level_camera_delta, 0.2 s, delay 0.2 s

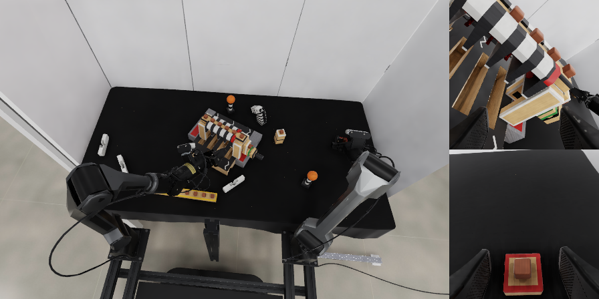R 528 899 570, 12 50 86, 99 1 -14, 60. L -13 793 442, 66 30 69, 64 -71 -29, 60. Camera 922, 2 87 50, 100 -2 0

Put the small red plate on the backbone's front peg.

R500500500500500500501 L509544409524546563487
